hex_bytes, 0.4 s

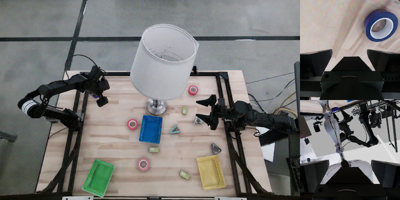R 233 851 349, -98 -3 19, -18 -28 -94, 79. L -291 1005 501, 26 96 14, -43 -2 90, 79. Camera 1052, -1 91 42, 100 1 0

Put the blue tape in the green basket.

8008008008008008000008EA9B0780859A15B1C003
